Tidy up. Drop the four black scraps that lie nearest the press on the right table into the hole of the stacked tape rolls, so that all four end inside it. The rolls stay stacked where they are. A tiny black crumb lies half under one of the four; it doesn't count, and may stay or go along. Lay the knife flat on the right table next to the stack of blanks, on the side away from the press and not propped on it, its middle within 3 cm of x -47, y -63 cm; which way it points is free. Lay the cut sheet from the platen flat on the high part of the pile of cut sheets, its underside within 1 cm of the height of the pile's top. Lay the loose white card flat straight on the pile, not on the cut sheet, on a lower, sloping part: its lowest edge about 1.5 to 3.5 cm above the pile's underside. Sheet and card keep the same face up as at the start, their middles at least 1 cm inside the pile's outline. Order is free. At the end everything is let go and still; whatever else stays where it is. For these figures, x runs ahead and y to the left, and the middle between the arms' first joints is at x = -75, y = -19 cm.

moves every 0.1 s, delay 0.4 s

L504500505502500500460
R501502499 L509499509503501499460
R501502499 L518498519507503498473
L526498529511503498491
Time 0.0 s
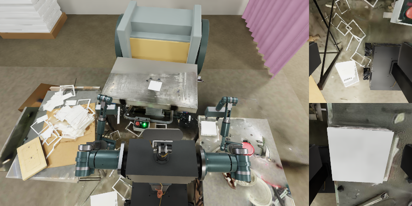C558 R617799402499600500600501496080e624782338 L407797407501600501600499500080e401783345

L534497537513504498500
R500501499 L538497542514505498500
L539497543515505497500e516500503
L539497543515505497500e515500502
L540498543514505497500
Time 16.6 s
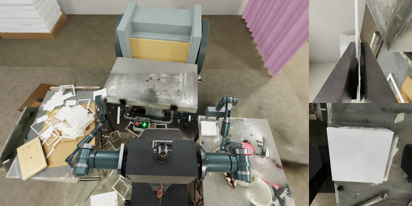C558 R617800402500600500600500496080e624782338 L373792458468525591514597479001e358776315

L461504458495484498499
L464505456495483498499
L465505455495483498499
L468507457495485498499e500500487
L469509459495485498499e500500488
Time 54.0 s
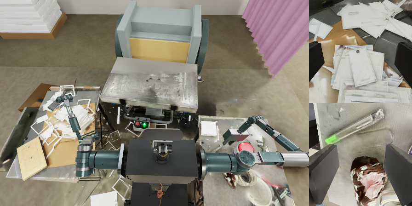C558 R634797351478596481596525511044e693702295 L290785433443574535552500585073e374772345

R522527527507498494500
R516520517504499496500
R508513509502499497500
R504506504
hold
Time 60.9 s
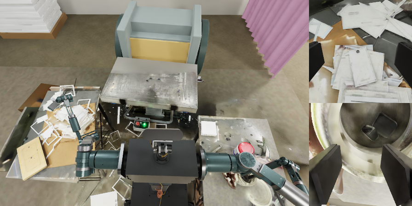C558 R660810294465593486585525454038e667700233 L290785433443574535552500585073e374772345

R474463530502486507500
R472471540502485506500
R471478546503484505500
R471488550505484502500
R472495552506484499500
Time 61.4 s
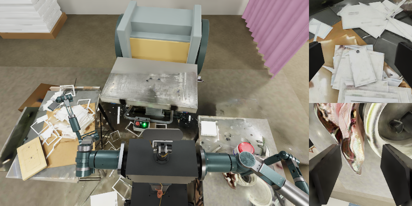C558 R651795301460590483589533468038e669699236 L290785433443574535552500585073e374772345

R476502552507483497500
R480508553508483496500
R488515551509483493500
R496521550510482491500
R506526545511483491500
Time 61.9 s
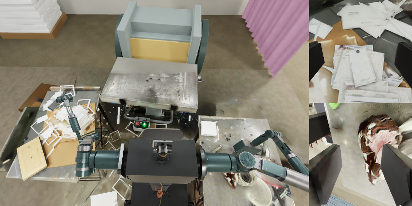C558 R637788326463590478593538497038e686701262 L290785433443574535552500585073e374772345

R514530541511483491500
R522533535510484491500
R526535532509485491500
R525532526506488493500
R521528522505489494500
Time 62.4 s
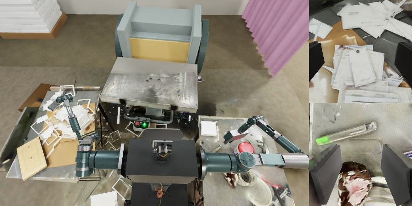C558 R637798353483598489593520531038e693702292 L290785433443574535552500585073e374772345

R514520514503493496500
R507513508501496498500e498497512
R503506504e499496507
R501500502
hold
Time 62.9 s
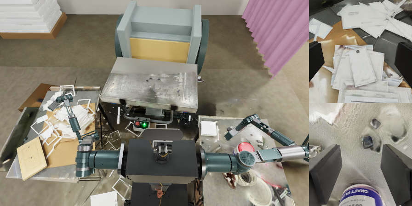C558 R650814368498600500584501554038e693702304 L290785433443574535552500585073e374772345

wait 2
R500506501
R500512501
R500519500
R499523500
R499520499
